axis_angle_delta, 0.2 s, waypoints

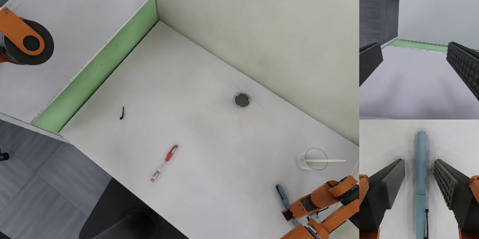R 368 -437 20, -19 -23 -95, -76 65 -1, 36. L 338 478 400, -1 2 -100, 100 1 -1, 72. Camera 278 -67 807, 23 13 -96, 48 -88 0

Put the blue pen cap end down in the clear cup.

right position: -0.1 0.0 -0.2; rotation: 0.28 0.34 0.90 0.2; gripper: 0.0
left position: 0.0 0.0 0.0; rotation: -0.39 0.00 0.92 0.1
